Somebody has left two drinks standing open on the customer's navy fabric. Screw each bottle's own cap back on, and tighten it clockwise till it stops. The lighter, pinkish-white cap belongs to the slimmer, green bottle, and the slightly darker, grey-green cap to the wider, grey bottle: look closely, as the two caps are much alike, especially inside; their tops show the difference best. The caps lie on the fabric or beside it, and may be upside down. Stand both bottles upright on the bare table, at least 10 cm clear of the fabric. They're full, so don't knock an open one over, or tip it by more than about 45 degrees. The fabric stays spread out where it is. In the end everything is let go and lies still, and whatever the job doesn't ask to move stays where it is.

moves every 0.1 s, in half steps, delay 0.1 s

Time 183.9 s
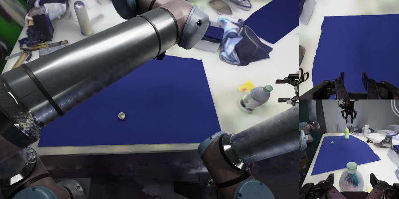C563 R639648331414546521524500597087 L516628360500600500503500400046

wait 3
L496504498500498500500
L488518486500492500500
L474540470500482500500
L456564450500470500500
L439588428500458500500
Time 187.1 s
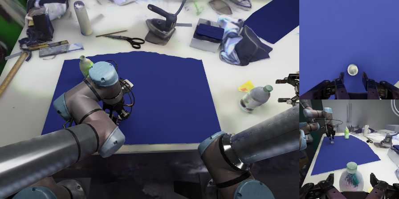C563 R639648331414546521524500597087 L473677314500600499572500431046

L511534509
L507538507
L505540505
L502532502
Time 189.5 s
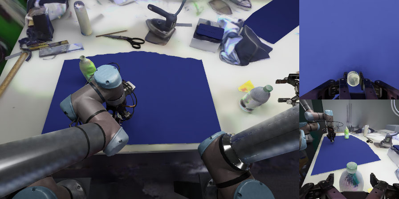C563 R639648331414546521524500597087 L474681315499600499572500431030

L502484502
L502490502
L504494502
L504494502
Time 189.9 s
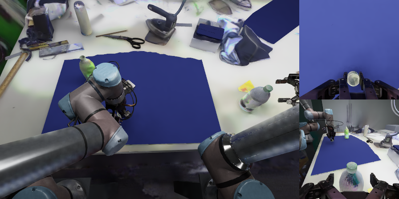C563 R639648331414546521524500597087 L474679315499600499572500431030

L502496502
L502496502
hold
hold
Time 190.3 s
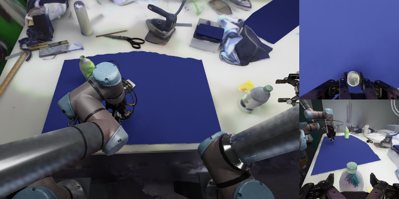C563 R639648331414546521524500597087 L474679315500600500572500431030

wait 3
L504500501502498498490
L515498508505494495490
L534494518507490489490
L555488529512484483490
L579480542515476476490
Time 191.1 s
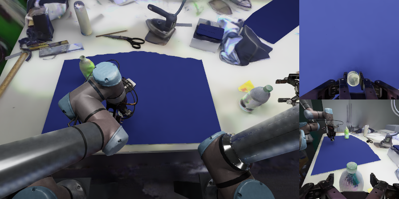C563 R639648331414546521524500597087 L477678317503600502574500433030

L604470552518470468490
L625458562521464458490
L643446567523458450490
L659432569522454442490
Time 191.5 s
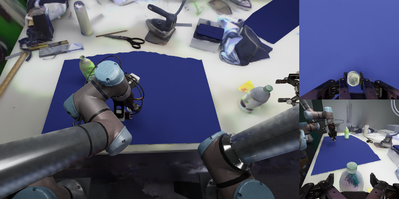C563 R639648331414546521524500597087 L489674324516598512582494443030

L669416568519452434490
L677400565516452425490
L680386557512452419490
L679372549509452412490
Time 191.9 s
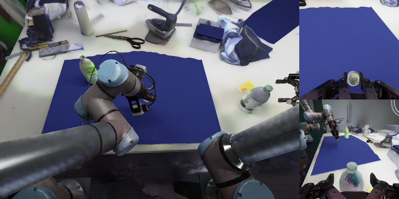C563 R639648331414546521524500597087 L510664332538589525587474459030

L675360537504456410490
L664350525498458405490
L654342512492464402490
L639338498488470402490
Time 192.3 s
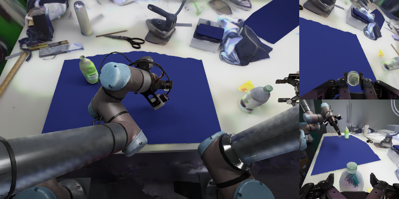C563 R639648331414546521524500597087 L531647337563568537577442474030

L623338486484476403490
L606342475482482405490
L589348467480488409490
L572356461479494413490
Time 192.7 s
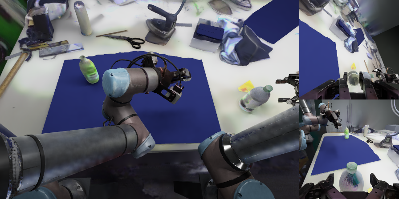C563 R639648331414546521524500597087 L546627335582541541550415486030

L556368457478498421490
L542382455479502427490
L532398458480504437490
L521416460483504447490
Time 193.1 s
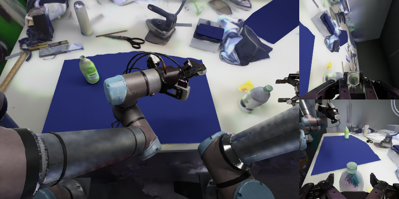C563 R639648331414546521524500597087 L552611330591516539519402494030

L514434468487506458490
L509454475490504470490
L506472483494504481490
L503486490497502490490
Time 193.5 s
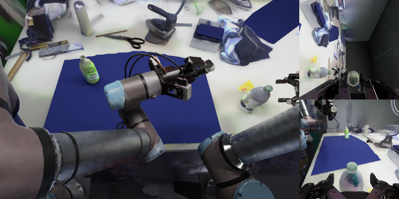C563 R639648331414546521524500597087 L554603327593502537503400499030

L503494494499502494490
hold
hold
hold
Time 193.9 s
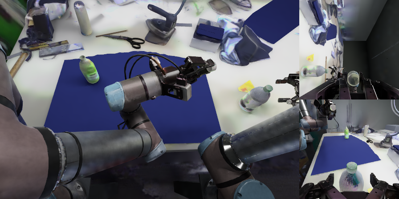C563 R639648331414546521524500597087 L554602326593500536500400500030

R487494504502496502500
R450478512501488508500
R394450523502476516500
R333418531503462527500
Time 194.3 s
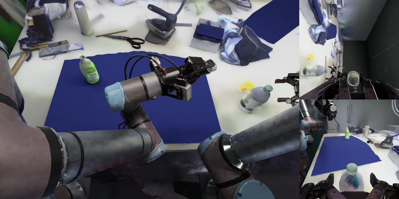C563 R636647332412545519521500598087 L554602326593500536500400500030

R274384531503450537500
R311402524502458531500
R283382512501452536500
R264364498499448542500
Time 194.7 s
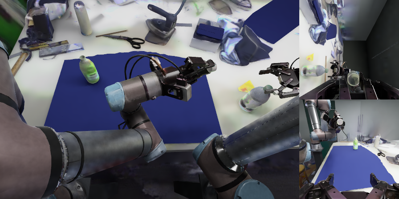C563 R612635336405532502503501600087 L554603326593500536500400500030

R309388496498458534500
R291370481495454538500
R290364471493452537500
R289356461493452539500
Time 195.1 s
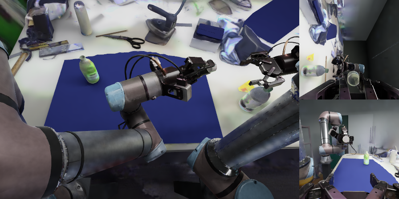C563 R586620335403517483483501599087 L554603326593500536500400500030

R308364455491456535500
R352392461492466529500
R403426471495478520500
R444456483496488512500
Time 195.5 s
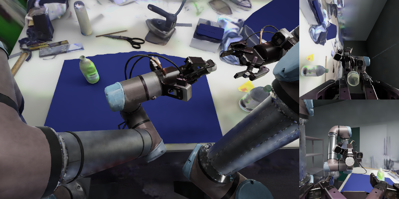C563 R565605330406502466466500594087 L554603326593500536500400500030

R471476490499494506500
R486488496
R494494497
R496496499
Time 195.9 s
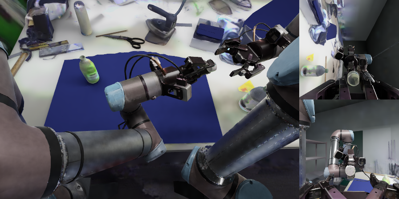C563 R561603329407500464464500593087 L554602326593500536500400500030

hold
hold
hold
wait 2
R497500496500500500460
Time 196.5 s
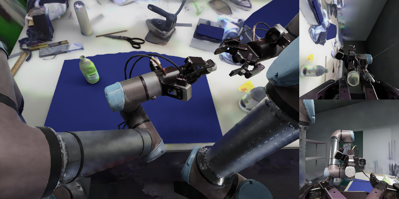C563 R561602329407500463463500593087 L554602326593500536500400500030

R493498493500500500460
R483496488500500500460
R474496483
R468498480498500500473
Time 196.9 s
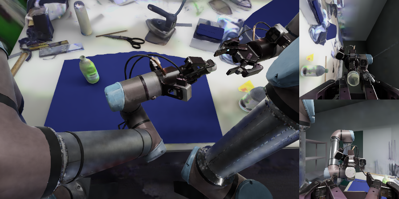C563 R560602328407500464464499593057 L554602326593500536500400500030

R464500481498500500489
R470500484
R474502487
R475502489
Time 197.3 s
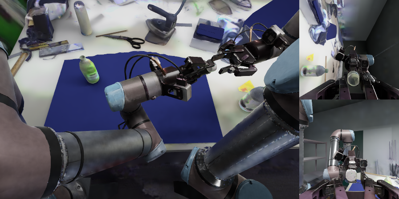C563 R556601326407500464464500593045 L554602326593500536500400500030

R479502491500500500472
R481502491500500500472
R485502494500500500472
R489502494
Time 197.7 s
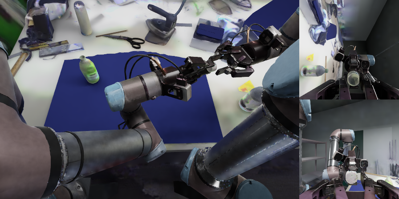C563 R554601325407500464464500593031 L554602326593500536500400500030

R493502495500500500486
R495502495498500500487
R495502495498500500487 L500500498500500500540
R495500495498500500487 L500500498500500500540
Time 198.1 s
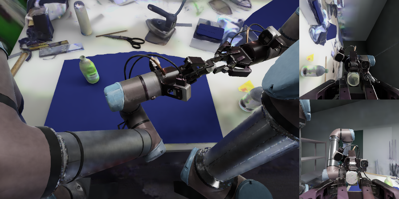C563 R554601325407501464464500593030 L554603326593500536500400500030

R498500498 L498500498500500500540
L496500498500500500540
R506502501 L491498495500500500540
R512502504 L485498494500500500535
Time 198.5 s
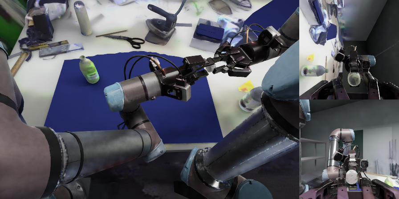C563 R553601325407501464464500593030 L554603326593500536500400500067

R514502504 L485496494500500500520
R517502506 L483498494500500500518
R517502506 L485498494500500500512
R517502506 L485498494
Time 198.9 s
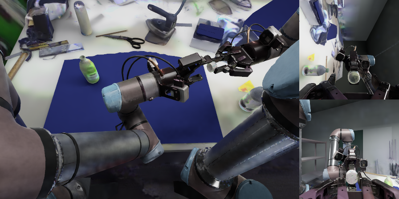C563 R555601325407501464464500593030 L552603325593500536500400500087

R515500506 L487496494
R515500506 L487496494
R515494506 L486490496
R515488506 L486484496
